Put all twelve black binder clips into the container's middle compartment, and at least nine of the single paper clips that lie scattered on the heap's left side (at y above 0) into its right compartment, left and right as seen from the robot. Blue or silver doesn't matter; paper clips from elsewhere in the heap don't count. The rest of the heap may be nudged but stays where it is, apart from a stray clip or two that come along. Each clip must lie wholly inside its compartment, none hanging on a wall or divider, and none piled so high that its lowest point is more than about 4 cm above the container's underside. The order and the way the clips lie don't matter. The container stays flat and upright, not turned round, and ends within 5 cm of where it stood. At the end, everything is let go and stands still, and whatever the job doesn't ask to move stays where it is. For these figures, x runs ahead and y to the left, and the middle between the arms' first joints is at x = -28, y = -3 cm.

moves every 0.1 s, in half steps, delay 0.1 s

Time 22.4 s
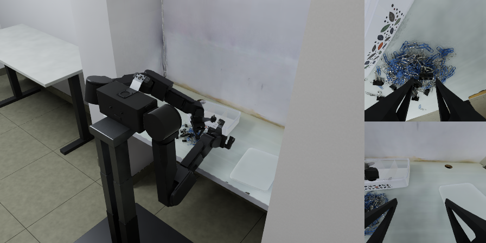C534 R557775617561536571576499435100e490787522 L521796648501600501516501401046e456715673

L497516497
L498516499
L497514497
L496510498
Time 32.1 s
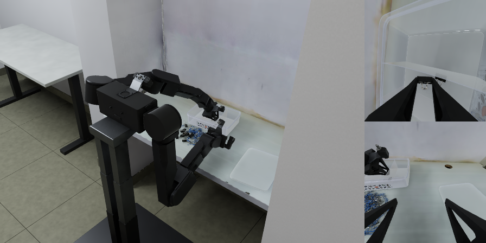C534 R557775617561536571576499435100e490787522 L552795687550585517458541419034e466711665

L496502498
L496502498
L496504498
L483474499
L468444498
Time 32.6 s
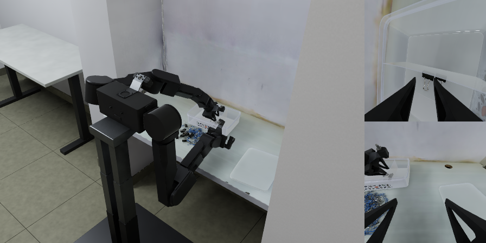C534 R557775617561536571576499435100e490787522 L552794686550585518457542420038e464710666

L451416502
L445408501
L437436484490498502500
L434464472485496504500
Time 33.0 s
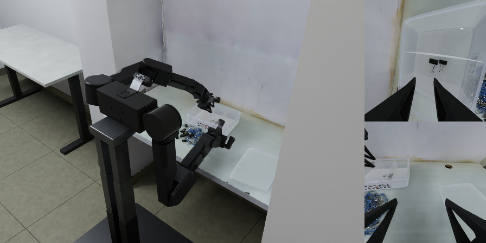C534 R557775617561536571576499435100e490787522 L543778689549585520459543419038e453699676

L443482476488496503500
L435498483486492507500
L425506485483488508500
L419504489484488506500
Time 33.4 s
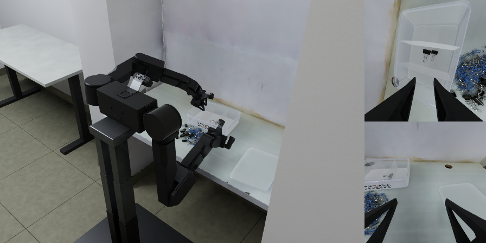C534 R557775617561536571576499435100e490787522 L532775686544588516462534414038e442695683

L416506492483486508500
L420506487485486509500
L422504484485488509500
L449504486489494504500
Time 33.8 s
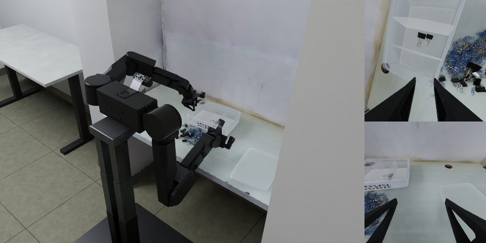C534 R557775617561536571576499435100e490787522 L516776686537592513470525408038e431695688

L449502492489492504500
L434504490488486508500
L417506488487484509500
L443506494490492507500
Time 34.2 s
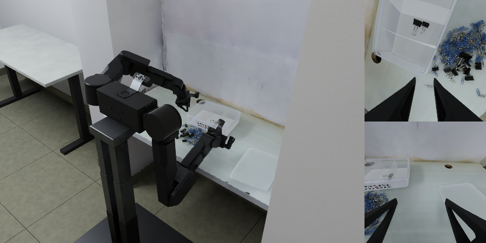C534 R557775617561536571576499435100e490787522 L506776685532594510477518404038e422694690

L448508489489492506500
L434512485488486508500
L421512490487484509500
L426534493486482511500
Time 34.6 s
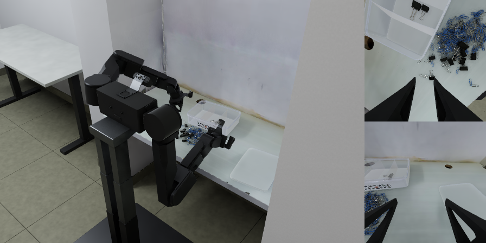C534 R557775617561536571576499435100e490787522 L495776684527596507485511402038e414695692

L441554489486482511500
L452560480486486511500
L462558487491490511500
L474552495492492507500
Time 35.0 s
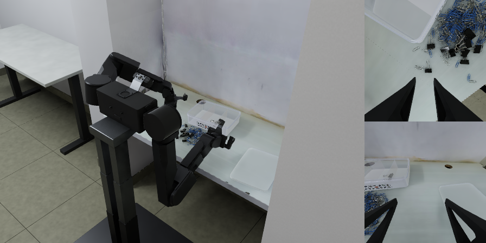C534 R557775617561536571576499435100e490787522 L487784683522598503495504400038e409698692

L479550497493492506500
L481544502495492506500
L491536500496494505500
L498530499
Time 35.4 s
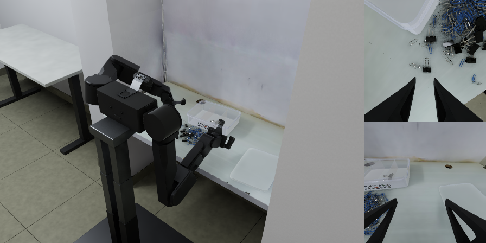C534 R557775617561536571576499435100e490787522 L484791683519598501498502400038e409702692

L497528497
L494528499
L494526499
L494526499
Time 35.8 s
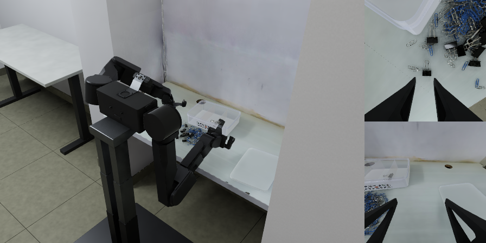C534 R557775617561536571576499435100e490787522 L485794683519598501499501400038e411704692

L495526497
L494520499
L492514498
L492510498
